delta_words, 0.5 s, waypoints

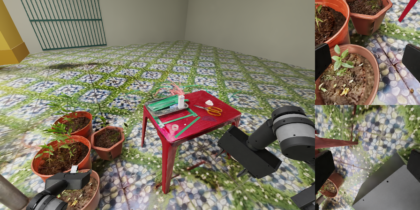R 282 487 317, -6 97 24, 62 22 -75, 86. L -418 729 421, -5 67 74, 100 4 3, 86. Base. Head 0 34. Camera 609, 0 56 83, 100 0 0

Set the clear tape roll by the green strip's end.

R tipaway 0 L tipaway 0 B520487526
